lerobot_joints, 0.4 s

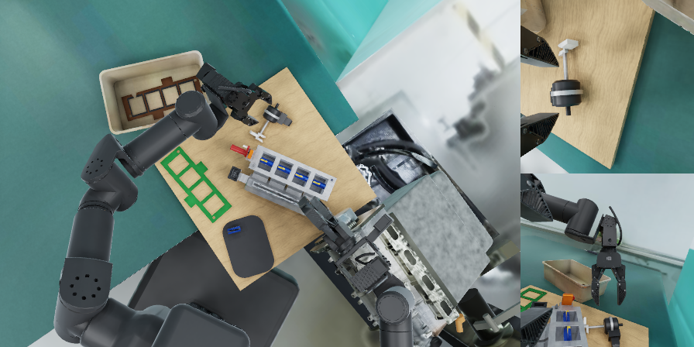R joints -11 -55 26 -108 -119 40 5, 413 -60 264, 33 92 -23, 17 -30 -94, 100. L joints -47 27 -46 -65 159 -9 70, 570 157 100, 14 -39 -91, 97 -11 20, 60. Camera 356 33 1532, 4 3 -100, 50 -87 0
{"right_j1.pos": -11.1, "right_j2.pos": -55.3, "right_j3.pos": 25.8, "right_j4.pos": -108.3, "right_j5.pos": -119.3, "right_j6.pos": 39.7, "right_j7.pos": 5.0, "right_grip.pos": 92, "left_j1.pos": -47.2, "left_j2.pos": 27.5, "left_j3.pos": -46.2, "left_j4.pos": -65.3, "left_j5.pos": 159.4, "left_j6.pos": -8.8, "left_j7.pos": 69.6, "left_grip.pos": 55}

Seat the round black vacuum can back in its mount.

{"right_j1.pos": -11.1, "right_j2.pos": -55.3, "right_j3.pos": 25.8, "right_j4.pos": -108.3, "right_j5.pos": -119.3, "right_j6.pos": 39.7, "right_j7.pos": 5.0, "right_grip.pos": 93, "left_j1.pos": -48.3, "left_j2.pos": 24.4, "left_j3.pos": -44.2, "left_j4.pos": -58.1, "left_j5.pos": 162.3, "left_j6.pos": -9.0, "left_j7.pos": 68.3, "left_grip.pos": 55}
